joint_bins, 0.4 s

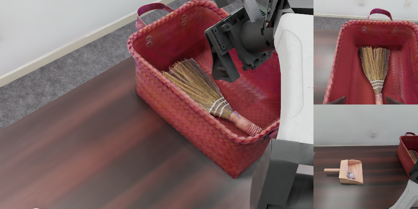R joints -21 124 133 -68 -34 -42, 485 -108 221, 60 37 -71, 52 -86 -1, 74. Camera -21 142 777, 62 -13 -78, -21 -98 0

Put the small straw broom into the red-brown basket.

128 128 128 128 128 128 254
